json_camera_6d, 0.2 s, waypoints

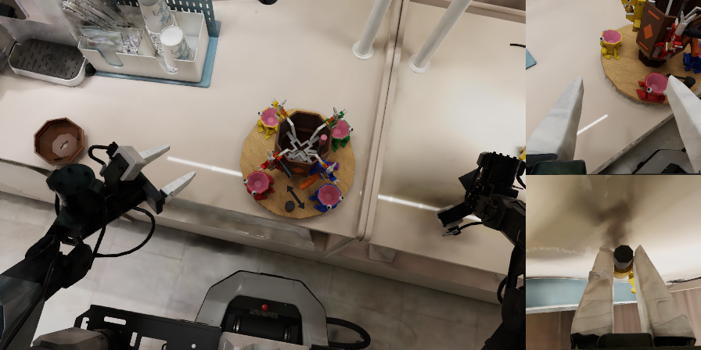R 505 40 930, 46 -8 89, -48 -86 18, 14. L -159 -22 735, 70 -50 52, 69 68 -27, 69. Camera 935, 0 -28 -96
{"right": {"position": [0.505, 0.040, 0.930], "rotation": [-0.745, 0.510, 0.430, -0.485, -0.857, 0.177], "gripper": 0.014}, "left": {"position": [-0.159, -0.022, 0.735], "rotation": [0.213, -0.544, -0.812, 0.686, 0.675, -0.272], "gripper": 0.069}}

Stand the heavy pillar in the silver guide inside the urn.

{"right": {"position": [0.398, 0.002, 0.857], "rotation": [-0.986, 0.088, 0.140, -0.097, -0.994, -0.059], "gripper": 0.000}, "left": {"position": [-0.077, -0.041, 0.748], "rotation": [0.102, -0.328, -0.939, 0.299, 0.911, -0.286], "gripper": 0.070}}
